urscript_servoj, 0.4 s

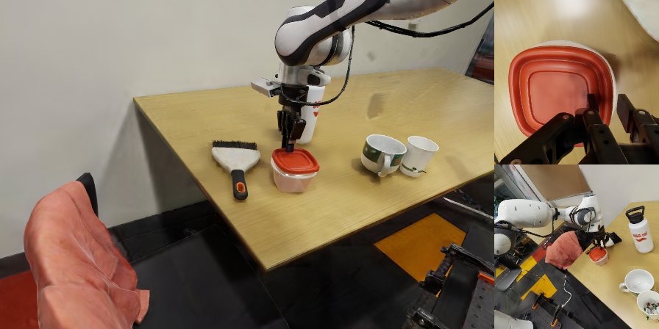R joints -21 54 6 -76 -2 118 107, 652 -178 91, -19 13 -97, 81 -55 -23, 26. Camera 261 540 534, 49 -68 -54, -75 -64 12
servoj([-0.3733, 0.9478, 0.1123, -1.3262, -0.0418, 2.0581, 1.8647])
rq_move(181)

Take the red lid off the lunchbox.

servoj([-0.3686, 0.9711, 0.1071, -1.3207, -0.0530, 2.0957, 1.8446])
